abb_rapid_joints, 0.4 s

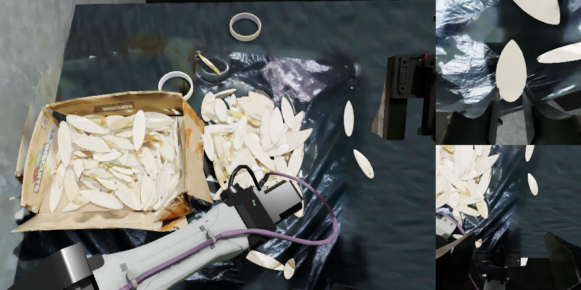R joints -12 85 111 -87 -6 -10, 277 -275 315, 50 0 -87, 0 -100 0, 87. L joints -61 102 66 -55 0 -22, 121 -13 39, -1 1 -100, -62 -78 0, 28. Camera 98 2 699, 36 -1 -93, -2 -100 0
T_ROB_R: MoveAbsJ [-11.5,85.1,111.4,-86.6,-5.6,-10.0], vmax, fine, tool0;
T_ROB_R: g_MoveTo 87.0;
T_ROB_L: MoveAbsJ [-60.9,102.0,65.9,-54.9,0.1,-22.2], vmax, fine, tool0;
T_ROB_L: g_MoveTo 28.1;

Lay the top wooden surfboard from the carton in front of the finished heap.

T_ROB_L: MoveAbsJ [-60.9,102.0,65.9,-54.5,0.0,-21.9], vmax, fine, tool0;
T_ROB_L: g_MoveTo 22.2;
